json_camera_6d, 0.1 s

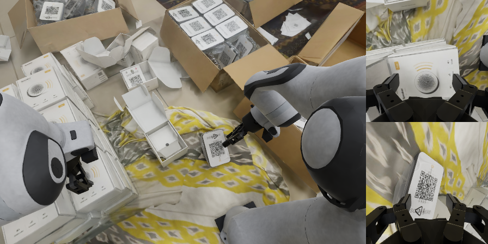R 184 74 812, -59 57 57, -44 37 -82, 58. L -270 130 552, 1 45 89, 39 82 -42, 85. Camera 865, 1 -44 -90
{"right": {"position": [0.184, 0.074, 0.812], "rotation": [0.680, 0.732, -0.032, -0.438, 0.371, -0.819], "gripper": 0.058}, "left": {"position": [-0.270, 0.130, 0.552], "rotation": [0.919, -0.356, 0.169, 0.394, 0.819, -0.416], "gripper": 0.085}}

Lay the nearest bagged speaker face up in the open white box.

{"right": {"position": [0.190, 0.086, 0.818], "rotation": [0.542, 0.840, -0.013, -0.496, 0.308, -0.812], "gripper": 0.058}, "left": {"position": [-0.270, 0.130, 0.552], "rotation": [0.919, -0.356, 0.169, 0.394, 0.819, -0.416], "gripper": 0.085}}
